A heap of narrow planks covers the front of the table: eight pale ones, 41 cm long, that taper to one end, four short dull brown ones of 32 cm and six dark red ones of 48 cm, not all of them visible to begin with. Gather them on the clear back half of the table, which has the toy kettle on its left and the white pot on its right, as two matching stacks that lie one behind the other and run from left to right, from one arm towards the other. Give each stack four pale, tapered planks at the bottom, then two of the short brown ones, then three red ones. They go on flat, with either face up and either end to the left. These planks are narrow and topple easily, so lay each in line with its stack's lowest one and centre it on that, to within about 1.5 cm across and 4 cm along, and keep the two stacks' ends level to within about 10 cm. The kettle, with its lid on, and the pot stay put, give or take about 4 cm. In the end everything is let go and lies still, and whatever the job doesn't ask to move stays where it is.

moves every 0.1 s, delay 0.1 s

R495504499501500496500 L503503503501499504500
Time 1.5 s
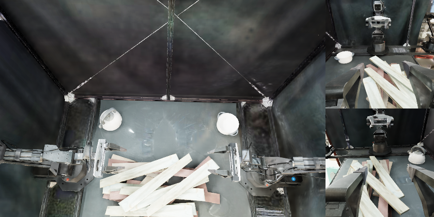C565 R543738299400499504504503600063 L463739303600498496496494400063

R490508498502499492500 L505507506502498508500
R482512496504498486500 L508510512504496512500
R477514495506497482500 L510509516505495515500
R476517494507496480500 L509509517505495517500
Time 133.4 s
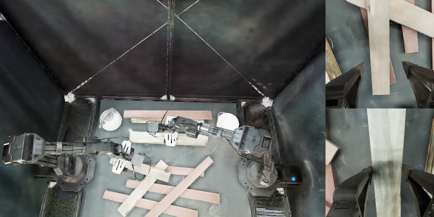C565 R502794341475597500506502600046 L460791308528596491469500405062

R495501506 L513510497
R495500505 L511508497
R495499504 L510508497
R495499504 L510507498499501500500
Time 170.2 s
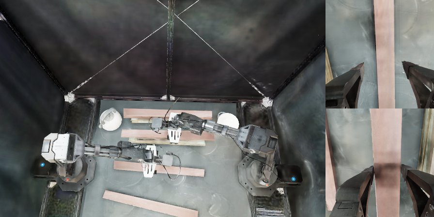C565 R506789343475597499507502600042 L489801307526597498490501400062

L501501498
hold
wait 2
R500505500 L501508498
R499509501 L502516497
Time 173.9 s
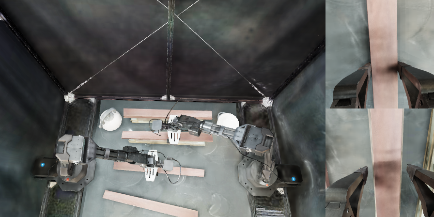C565 R507797344475597498506503600062 L490817305526597498489501401041

R508465492
R514460485501501502500
R520463480501502502500
R515476483
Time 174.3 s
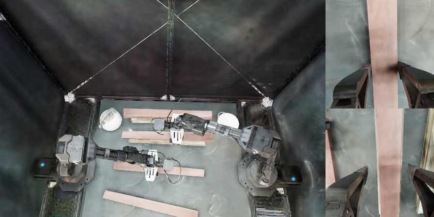C565 R510788341475597499506503600062 L490817305526597498489501401041

R517480480
R523481476501502501500
R527479473
R518485479
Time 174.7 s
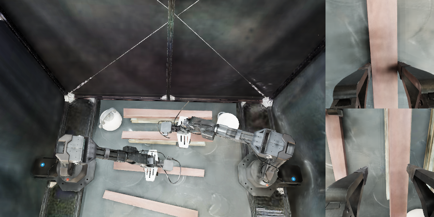C565 R518782335475597500508503600062 L490817305526597498489501401041

R519487479 L501493500
R524487476500502500500 L501487500
R529484472 L502481500
R520488479 L504484500
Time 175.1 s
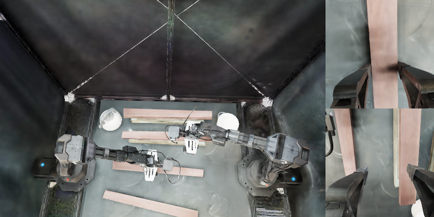C565 R526777327474597500510502599062 L488816305524597498489501401041

R520490478500501500500 L506476500
R523491474 L506469500
R527489469500501500500 L507462500
R519493477 L506472500
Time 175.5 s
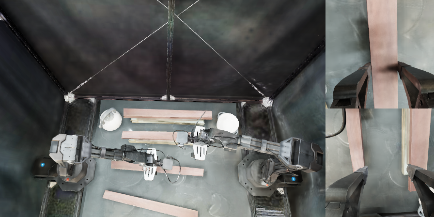C565 R533773319474597500511503599062 L488809305524597498489500401041

R515495475500501499500 L505472502
R516496469 L503468502500499498490
R517495461500501499500 L502462504500498497490
R512497472 L504471504500499497490
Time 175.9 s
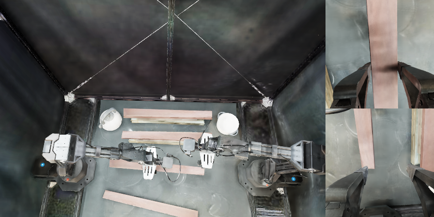C565 R539770310474597501513503599062 L488800305524597498490500401041

R503503472 L500474508
R495507469501502499500 L495473511500498498490
R490509460 L492469516500498497490
R492508471 L495478513500498498490
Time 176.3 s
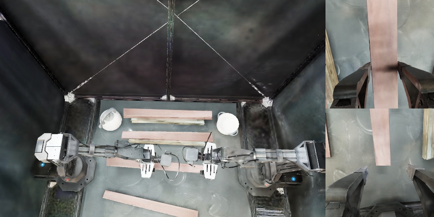C565 R540770299474597501516503599062 L486792306524597498490500400041

R485510478501500500500 L492486517
R476513480 L486492520
R469514473500501500500 L481493526501498499490
R477509479 L485496520
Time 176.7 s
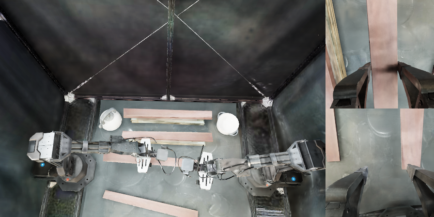C565 R534774289475597502517503599062 L481787313526597498491501400041

R475510481501501500500 L493498521
R469512482 L498500526500498499490
R464515478501501501500 L500501533
R473510483 L501501526
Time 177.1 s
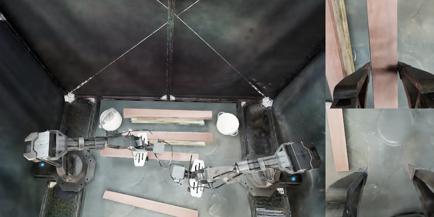C565 R527778284476597502518502598062 L479786319526597499492501400041

R473511484 L509501524
R469512483500501501500 L518500523
R464514479500502501500 L522501527500498500490
R473510483 L517501523
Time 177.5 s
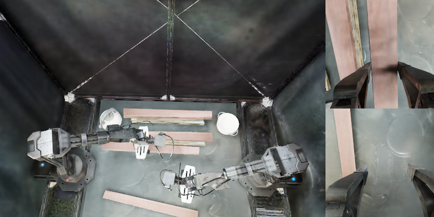C565 R517783279476597503520502598062 L482786326526597499493501400041

R473510483 L518501521
R469511481500501502500 L523501522
R465514479 L526501525500498499490
R474509483 L520500520
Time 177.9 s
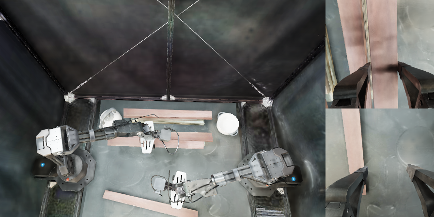C565 R508787274476597503521502598062 L488786332526597499494501400041

R473509483501501502500 L520501520
R469510481 L522502521
R467512479501501501500 L523502522
R475508483 L518500519
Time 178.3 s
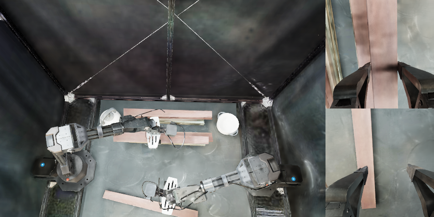C565 R497793268476597504523502597062 L495787339526597499495501400041

R478506485 L513502515
R479504486500501502500 L510503512
R481504487 L510503510
R484502488 L508503510
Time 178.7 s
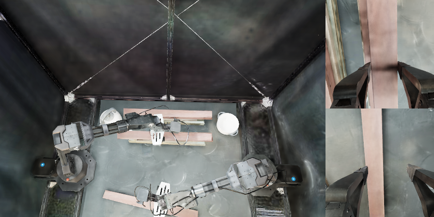C565 R491796265476597504524502597062 L498788341526597499495501400041

R487501489 L507502510
R489499491 L506501509
R490498491 L506501508
R490498492 L505501508
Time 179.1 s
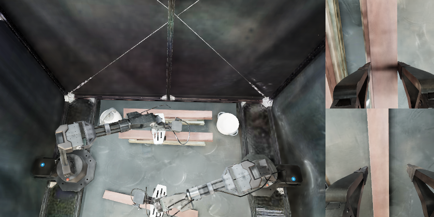C565 R487798262476597504524502597062 L500789342525597499495501400041

R490498492 L506500508
R490498491 L506500508
R493497493 L505500508
R496496494 L504500507
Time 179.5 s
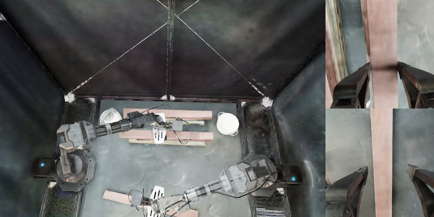C565 R484799261476597504524502597062 L500790343525597499495501400041

R497494495 L503499507
R497494495 L503499507
R497494496 L503499506
R497495495 L502499505
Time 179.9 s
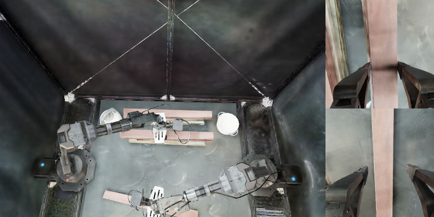C565 R484799261476597504524502597062 L501790344526597500496501400041

R498496496 L501499503
R499498498 L501500502
R499498500
hold
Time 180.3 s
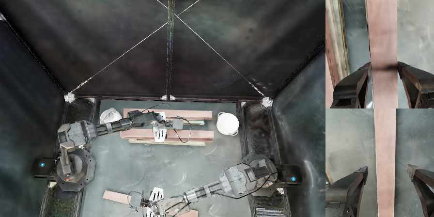C565 R484798260475597504524502597062 L501790344526596500496501400041

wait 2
R499511501500501500500 L502505501
R498520501 L502511501
R499523502 L502512501
R501522503 L500512499
R502521502 L499512499
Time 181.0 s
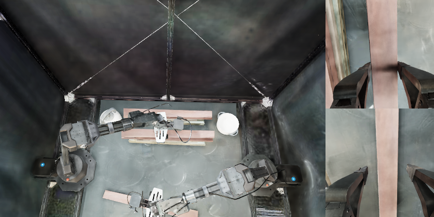C565 R482802260474596504524503597062 L503792345527596500496501400041

R503520503 L497512498
R503518503 L496512498
R504515503 L495512497
R504515503 L495512498
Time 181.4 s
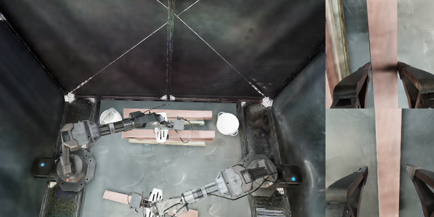C565 R482807260474596504524503597062 L503794345528596500496502400041

R504514503 L495511498
R503514504 L495511497
R504512503 L494510497
R503509503 L494508498
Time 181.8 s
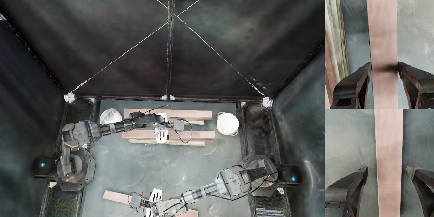C565 R482810260474596504524503597062 L503796345528596500496502400041

R504507503 L495506498
R503506503 L495506498
R503506504 L495506498
R503505504 L495506498
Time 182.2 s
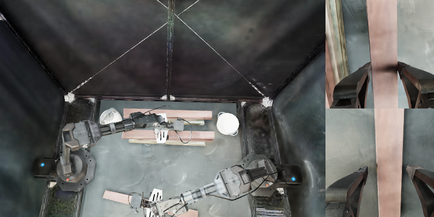C565 R482811260474596504524502597062 L503796345528596500496502400041

R503504502 L496505498
R502502501 L497503499
R501502501
hold
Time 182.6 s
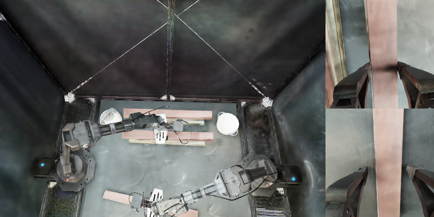C565 R483812260475597504524502597062 L502797345527596500496501400041

hold
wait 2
R500500501500501499466 L500500499499501500523
R500499501500501500466 L500500500499500500523
R499500501500500500479 L500501500500500500516
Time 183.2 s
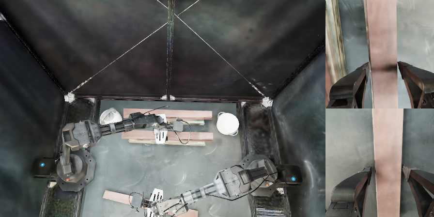C565 R483813260475597505524501597045 L502797345527596499496501400054

R498498500499500501489
R499499499499500500488
R499498500499500500488
hold
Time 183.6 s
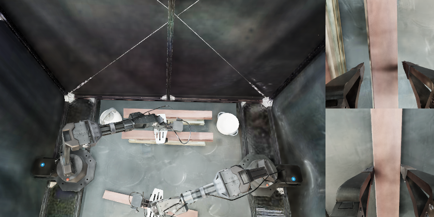C565 R483813260476597504525502597041 L502797345527596499496501400062

R499485500 L500487500
R499472500 L500474498
R499450502500499501490 L486460495
R498431503500497503490 L474447492
R500424516499496503490 L460446489
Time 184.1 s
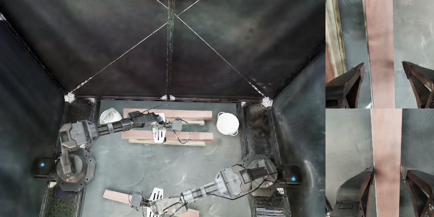C565 R484806261478597505525501597041 L498791344525597499495500400062

R504428528499496503490 L452452485
R507447538499497503490 L455462487
R508463541500498502490 L461468491
R511476539500497501490 L464474492
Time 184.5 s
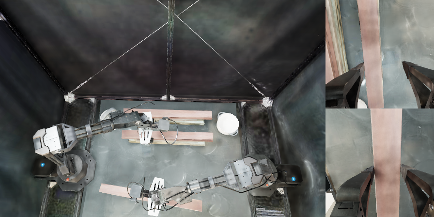C565 R485786270476597503520502598041 L484776339526596499495500400062

R510484526 L475481495
R510488526 L475482495
R511491530500497501490 L472480493
R512493536500496501490 L468476492
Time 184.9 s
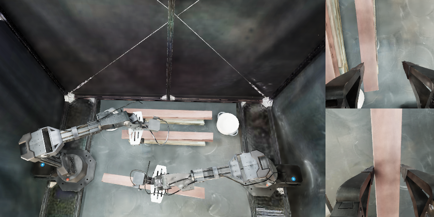C565 R489782283476597502517502599041 L473768336527596499495500400062

R508493530 L475482495
R509494530 L475483495
R510494531499497501490 L472482493
R512495535499496501490 L468478492
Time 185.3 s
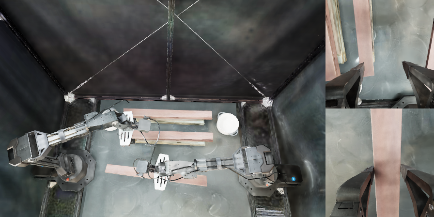C565 R492782293476597502515502599041 L465762334527596499496501400062

R509495530 L476484495
R509495530 L476485494
R510496531500497501490 L472483493500500502500
R512496535500496501490 L468479492
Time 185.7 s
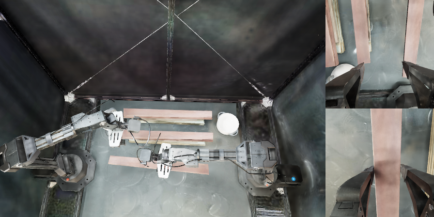C565 R495782305476597501512502599041 L456755331527596500496501400062

R509496529 L476485495
R510496529 L488494499
R510496530500497501490 L496500500
R511496535500497501490 L499501502
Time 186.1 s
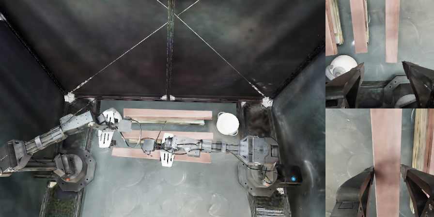C565 R498782317476597500509502600041 L449750329527596500496501400062

R509496529
R510497529499499501490 L500502502
R509496528 L500502502
R509497528
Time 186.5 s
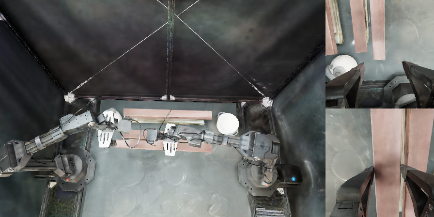C565 R502781328475597500507502600041 L449750329527596500496501400062

R509497527
R506498516500499500490
R504499511
R502500510
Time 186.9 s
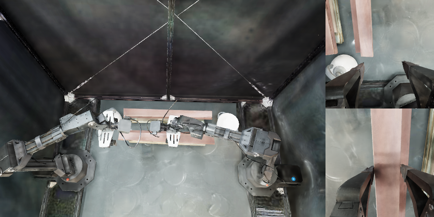C565 R505781337475597500507502600041 L448750329526596500496501400062

R501500510
R501500511
R501501509
R500502507
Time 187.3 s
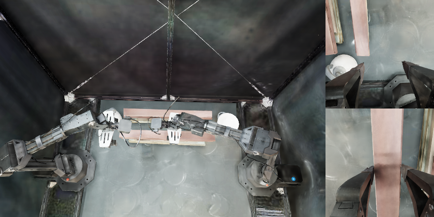C565 R506781341475597500506502600041 L449750329526597500496501400062

R500503506
R500503507
R500502505
R498501502
